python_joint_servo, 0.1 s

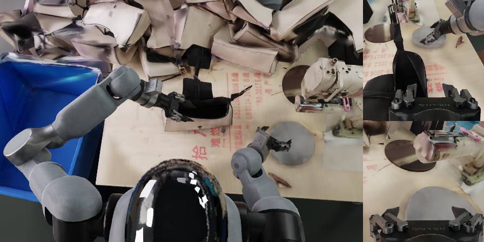R joints -89 64 13 121 46 -30 75, 364 -388 67, 54 -60 -59, -56 -78 28, 97. L joints 32 -45 18 -107 -22 34 58, 379 -33 183, -4 -77 -64, -100 6 0, 51. Camera -2 1 1238, 32 0 -95, 6 -100 2
right.servo_j([-1.553, 1.109, 0.232, 2.108, 0.803, -0.530, 1.305])
right.gripper.move(0.097)
left.servo_j([0.559, -0.783, 0.311, -1.864, -0.379, 0.595, 1.018])
left.gripper.move(0.051)

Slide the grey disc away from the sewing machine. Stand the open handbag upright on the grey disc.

right.servo_j([-1.539, 1.102, 0.240, 2.074, 0.806, -0.521, 1.279])
left.servo_j([0.570, -0.793, 0.321, -1.853, -0.371, 0.587, 0.998])
left.gripper.move(0.046)
